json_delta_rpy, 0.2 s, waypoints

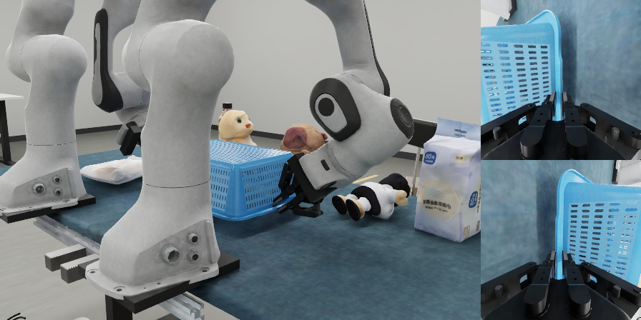R 280 -242 45, -1 77 -64, -1 64 77, 9. L 273 122 42, 3 -77 -63, -2 63 -77, 9. Camera -433 -838 342, 69 70 -21, 71 -70 0

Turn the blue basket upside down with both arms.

{"right": {"position": {"x": 0.9, "y": 6.3, "z": -11.1}, "rotation": {"roll": -0.3, "pitch": 0.0, "yaw": 0.7}, "grip": 0.01}, "left": {"position": {"x": 4.0, "y": -5.0, "z": -10.8}, "rotation": {"roll": 0.7, "pitch": 0.1, "yaw": -0.2}, "grip": 0.00}}
